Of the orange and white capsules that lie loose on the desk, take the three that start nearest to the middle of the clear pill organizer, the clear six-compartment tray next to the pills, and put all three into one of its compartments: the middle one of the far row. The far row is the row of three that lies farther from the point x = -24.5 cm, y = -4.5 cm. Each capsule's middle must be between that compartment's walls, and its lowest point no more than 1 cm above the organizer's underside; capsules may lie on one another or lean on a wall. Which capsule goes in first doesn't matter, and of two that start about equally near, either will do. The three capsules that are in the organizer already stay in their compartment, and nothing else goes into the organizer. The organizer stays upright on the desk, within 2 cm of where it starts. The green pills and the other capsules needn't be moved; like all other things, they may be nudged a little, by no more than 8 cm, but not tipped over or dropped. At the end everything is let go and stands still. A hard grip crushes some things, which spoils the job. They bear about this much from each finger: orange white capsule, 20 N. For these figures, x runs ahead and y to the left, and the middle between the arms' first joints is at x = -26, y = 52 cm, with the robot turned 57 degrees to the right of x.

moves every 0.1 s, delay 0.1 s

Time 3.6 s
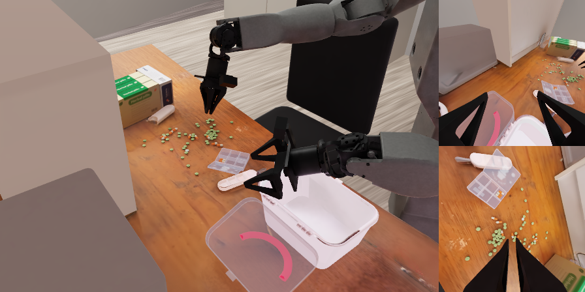C538 R493669506482586452411465471012e607621559 L516649422409537520522501598090e673637392

R499509502508497497500
R498506501508497498500
R497503501506498499500
R498502502505499498500
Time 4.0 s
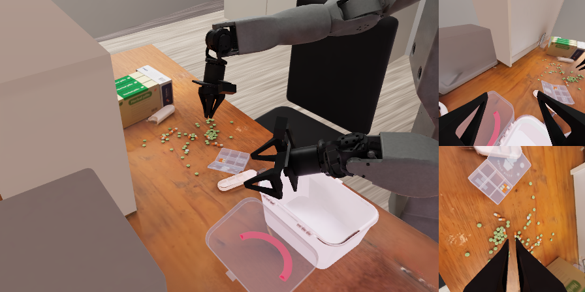C538 R492673505486590459412470464012e604620557 L516649422409537520522501598090e673637392

R500504504505499498500
R500503504503499499500
R500501503
R500501504
